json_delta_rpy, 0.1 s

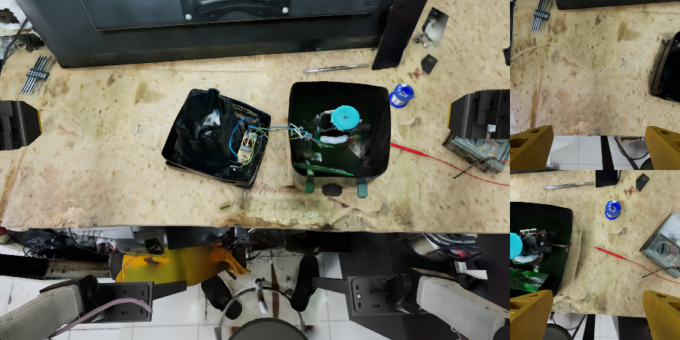R 273 -356 316, 50 2 -86, 1 -100 -1, 73. L 274 363 310, 48 1 -88, 1 -100 0, 73. Camera 56 1 735, 31 -2 -95, -2 -100 1

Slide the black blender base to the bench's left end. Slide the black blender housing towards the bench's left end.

{"right": {"position": {"x": -2.7, "y": 6.1, "z": -5.9}, "rotation": {"roll": 0.0, "pitch": -0.6, "yaw": -0.8}, "grip": 0.52}, "left": {"position": {"x": 5.0, "y": -21.2, "z": -3.0}, "rotation": {"roll": -0.2, "pitch": 1.3, "yaw": -1.1}, "grip": 0.57}}
